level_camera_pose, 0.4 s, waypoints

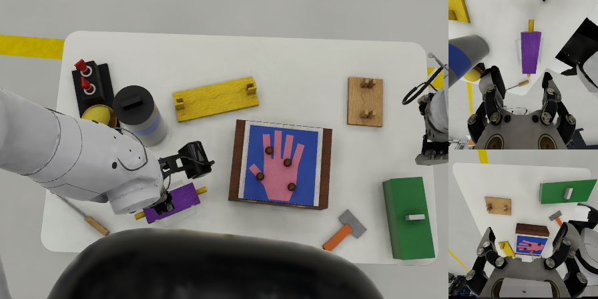R 409 850 212, 15 99 1, 2 0 -100, 123. L -132 911 104, 8 100 5, 38 1 -93, 79. Camera 1092, 0 98 20, 100 0 0
R602713303515599501502500400123 L467728276508600505538501407079

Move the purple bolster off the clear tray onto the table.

R602713303514599501502500400123 L469743271501600500537500407080
